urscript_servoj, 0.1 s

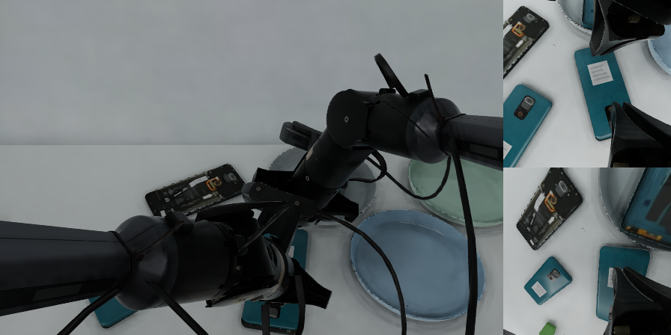R joints 27 124 -94 17 48 27, 412 -32 51, 13 32 -94, -15 -93 -34, 5. L joints -50 110 -66 32 24 -50, 318 -16 54, 44 -22 -87, -46 -89 -1, 7. Camera 27 20 524, 72 -1 -69, -1 -100 0
servoj([0.4684, 2.1722, -1.6395, 0.2947, 0.8433, 0.4747]) # right
rq_move(241) # right
servoj([-0.8709, 1.9146, -1.1439, 0.5584, 0.4196, -0.8763]) # left
rq_move(238) # left

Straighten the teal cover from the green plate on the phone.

servoj([0.4712, 2.1661, -1.6343, 0.2902, 0.8427, 0.4824]) # right
rq_move(242) # right
servoj([-0.8716, 1.9045, -1.1400, 0.5535, 0.4217, -0.8782]) # left
rq_move(239) # left
